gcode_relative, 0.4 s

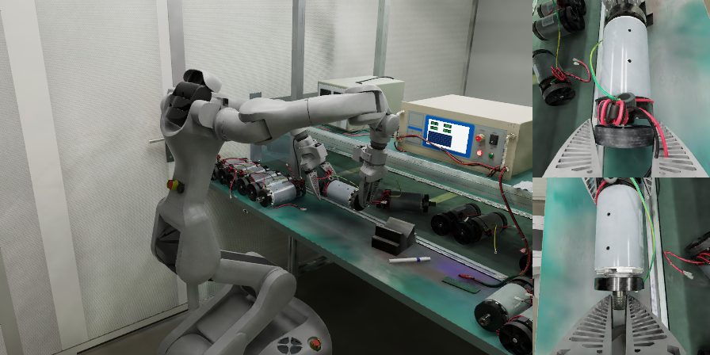R 406 -225 126, 8 20 -98, 99 -9 6, 21. L 434 -11 102, 26 -40 -88, -95 8 -31, 102. Base. Camera -916 -1226 815, 60 72 -34, 77 -64 0

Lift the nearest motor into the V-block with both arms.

T1 G91 G1 X3.0 Y-54.5 Z9.0 A-1.7 B-3.0 C4.7 S6.3
T2 G91 G1 X-12.8 Y-52.7 Z10.2 A0.1 B-3.2 C4.7 S61.9
